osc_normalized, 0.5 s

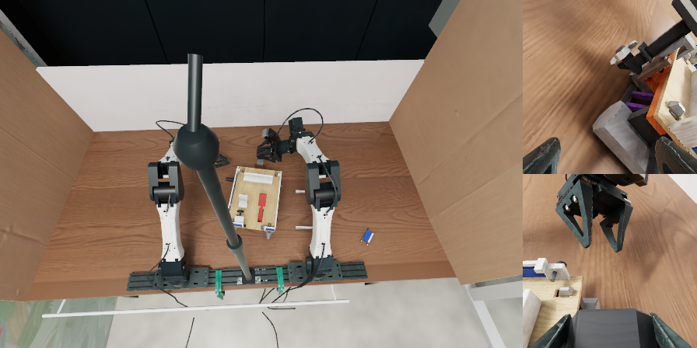R 467 -64 169, 12 91 -41, 99 -15 -6, 49. L 475 90 99, 2 -92 -39, -72 -28 63, 62. Camera -149 -35 1010, 51 -3 -86, -5 -100 0

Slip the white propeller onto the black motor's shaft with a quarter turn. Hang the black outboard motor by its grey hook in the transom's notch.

[0.007, -0.006, 0.067, -0.001, -0.052, -0.002, 0.89, 0.000, 0.000, -0.003, 0.000, 0.000, 0.000, -0.29]
